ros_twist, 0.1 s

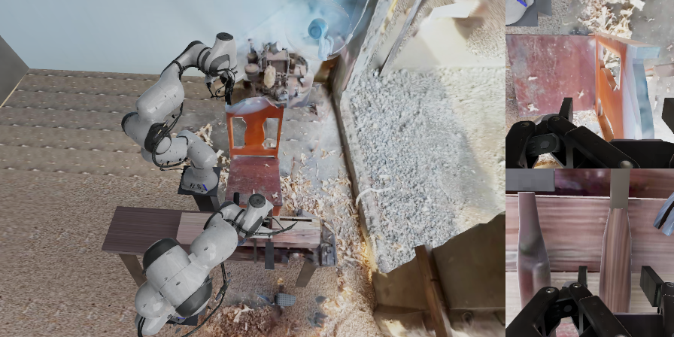R 317 25 113, -2 0 -100, -100 -5 2, 58. L 149 599 440, -2 3 -100, 1 100 3, 88. Camera 333 -379 1391, -3 51 -86, 100 7 0

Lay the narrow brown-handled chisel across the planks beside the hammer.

right_twist: {linear: {x: 0.000, y: 0.000, z: 0.000}, angular: {x: 0.00, y: 0.02, z: -0.01}}
right_gripper: {position: 0.057}
left_twist: {linear: {x: 0.000, y: 0.000, z: 0.000}, angular: {x: 0.00, y: 0.00, z: 0.00}}
left_gripper: {position: 0.089}
